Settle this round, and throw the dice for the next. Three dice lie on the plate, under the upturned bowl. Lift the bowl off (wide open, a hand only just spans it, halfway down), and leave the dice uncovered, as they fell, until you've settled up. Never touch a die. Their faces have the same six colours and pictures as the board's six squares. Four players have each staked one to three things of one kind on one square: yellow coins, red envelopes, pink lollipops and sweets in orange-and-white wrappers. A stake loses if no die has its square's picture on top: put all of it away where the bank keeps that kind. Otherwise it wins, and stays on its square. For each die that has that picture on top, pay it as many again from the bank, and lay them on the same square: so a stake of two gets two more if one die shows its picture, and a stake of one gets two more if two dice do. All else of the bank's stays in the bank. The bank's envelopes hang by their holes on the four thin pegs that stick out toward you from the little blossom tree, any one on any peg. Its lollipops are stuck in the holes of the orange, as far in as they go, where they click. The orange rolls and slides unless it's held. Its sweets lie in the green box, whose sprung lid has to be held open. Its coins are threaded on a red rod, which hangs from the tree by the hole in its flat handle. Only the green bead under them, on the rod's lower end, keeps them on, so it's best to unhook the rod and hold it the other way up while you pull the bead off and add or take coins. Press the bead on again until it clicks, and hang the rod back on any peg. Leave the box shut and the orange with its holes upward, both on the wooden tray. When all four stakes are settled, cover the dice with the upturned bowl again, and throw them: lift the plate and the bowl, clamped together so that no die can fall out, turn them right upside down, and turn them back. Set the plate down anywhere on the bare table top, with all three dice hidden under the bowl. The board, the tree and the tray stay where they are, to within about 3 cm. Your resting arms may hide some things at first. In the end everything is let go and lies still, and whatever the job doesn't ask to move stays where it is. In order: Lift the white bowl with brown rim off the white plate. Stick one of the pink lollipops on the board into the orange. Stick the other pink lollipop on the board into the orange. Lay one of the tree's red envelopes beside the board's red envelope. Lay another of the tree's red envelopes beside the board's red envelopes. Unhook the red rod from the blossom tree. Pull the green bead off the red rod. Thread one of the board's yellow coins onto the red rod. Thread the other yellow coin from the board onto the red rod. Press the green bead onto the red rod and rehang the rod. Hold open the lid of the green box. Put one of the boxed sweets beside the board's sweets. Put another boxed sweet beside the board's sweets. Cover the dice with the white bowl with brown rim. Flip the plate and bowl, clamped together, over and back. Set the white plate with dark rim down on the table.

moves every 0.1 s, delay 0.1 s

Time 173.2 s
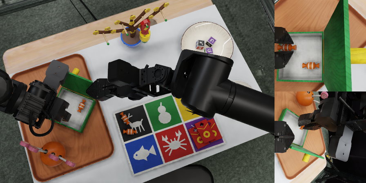C575 R467687300421562501501500600000e594636260 L441706288489599504591512460017e388610242

L515488498504515502490
L520496495503517502490
L520499493503519502490
L521499494504519502490
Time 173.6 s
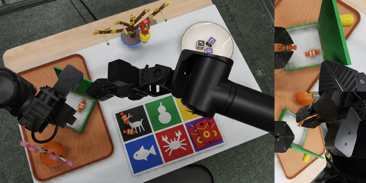C575 R467687300421562501501500600000e594636260 L448703286488599511578517440017e390610245

L521498493503518502490
L521499493503519502490
L520499494504519502490
L521499492503518502490
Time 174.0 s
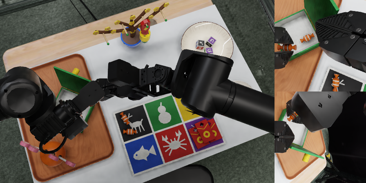C575 R467687300421562501501500600000e594636260 L456704282489598519558522422017e394614249

L520499493503518502490
L520499494504519502490
L521499493503519502490
L524500494503519501490e517497521
